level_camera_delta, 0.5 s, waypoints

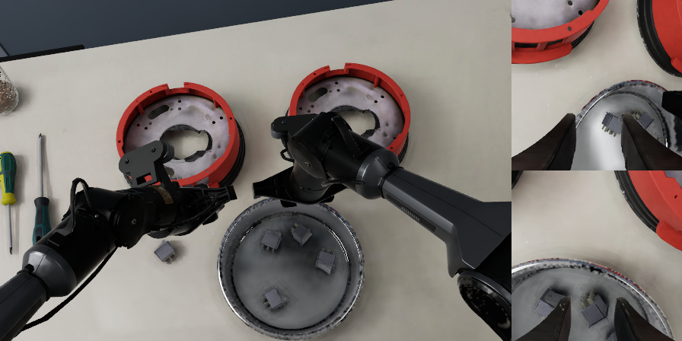R 39 764 312, -12 99 10, 98 10 15, 30. L -104 706 278, 36 83 43, 88 -45 13, 33. Camera 852, -4 90 43, 100 4 0

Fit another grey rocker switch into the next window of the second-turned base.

R544512420490560490510 L544464480500494473508
